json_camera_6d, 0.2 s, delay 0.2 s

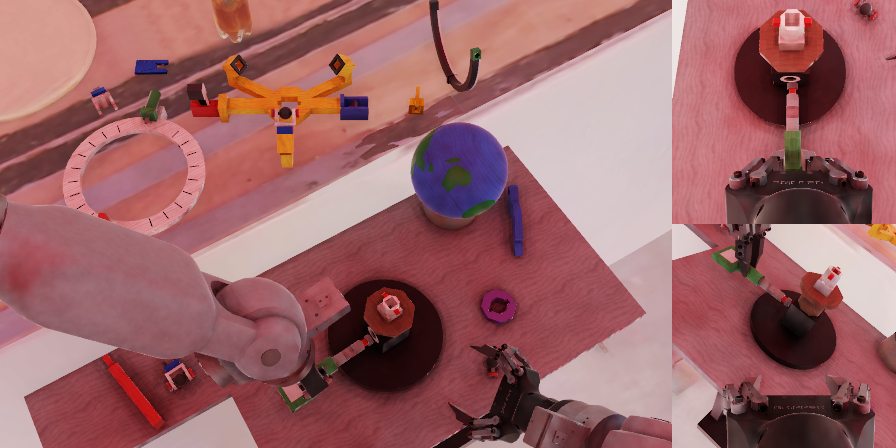R 168 203 941, -47 -14 87, 37 -93 5, 78. L -25 199 947, 19 33 92, 57 73 -38, 20. Camera 882, 0 -46 -89
{"right": {"position": [0.168, 0.203, 0.941], "rotation": [-0.802, -0.349, -0.484, 0.373, -0.926, 0.050], "gripper": 0.078}, "left": {"position": [-0.025, 0.199, 0.947], "rotation": [0.802, -0.595, 0.050, 0.566, 0.732, -0.378], "gripper": 0.020}}

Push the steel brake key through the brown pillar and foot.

{"right": {"position": [0.168, 0.203, 0.941], "rotation": [-0.803, -0.350, -0.483, 0.373, -0.926, 0.050], "gripper": 0.078}, "left": {"position": [-0.020, 0.193, 0.951], "rotation": [0.804, -0.592, 0.053, 0.564, 0.731, -0.386], "gripper": 0.000}}
